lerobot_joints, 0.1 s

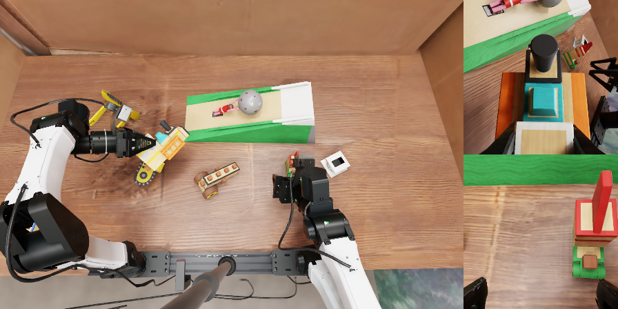R joints 9 45 23 -29 -5 10, 238 -198 97, 63 18 -76, 7 -98 -17, 71. L joints 15 98 74 -71 62 40, 319 187 194, 20 -86 -46, -47 -50 73, 31. Camera 53 -33 850, 33 0 -95, -1 -100 0
{"right_j1.pos": 9.2, "right_j2.pos": 45.5, "right_j3.pos": 22.9, "right_j4.pos": -29.1, "right_j5.pos": -5.4, "right_j6.pos": 10.5, "right_grip.pos": 81, "left_j1.pos": 15.4, "left_j2.pos": 97.8, "left_j3.pos": 73.5, "left_j4.pos": -70.9, "left_j5.pos": 61.8, "left_j6.pos": 40.3, "left_grip.pos": 36}

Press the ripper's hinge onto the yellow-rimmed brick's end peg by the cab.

{"right_j1.pos": 8.5, "right_j2.pos": 41.3, "right_j3.pos": 18.8, "right_j4.pos": -25.2, "right_j5.pos": 2.3, "right_j6.pos": 7.9, "right_grip.pos": 82, "left_j1.pos": 15.7, "left_j2.pos": 98.3, "left_j3.pos": 74.2, "left_j4.pos": -71.1, "left_j5.pos": 61.3, "left_j6.pos": 40.7, "left_grip.pos": 0}
